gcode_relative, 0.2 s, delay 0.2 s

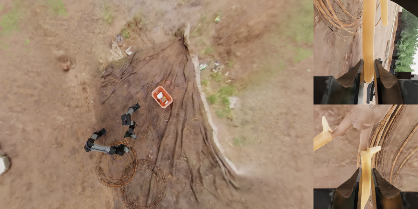R 353 -89 161, 19 24 -95, 71 -70 -4, 11. L 269 -16 156, 39 -89 -25, 4 -26 97, 12. Camera 384 466 1497, -16 12 -98, 61 79 0

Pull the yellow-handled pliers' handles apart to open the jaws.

T1 G91 G1 X0.6 Y-0.3 Z0.3 A0.0 B0.0 C0.0 S0.0
T2 G91 G1 X0.2 Y0.3 Z-0.1 A0.0 B0.0 C0.0 S0.0
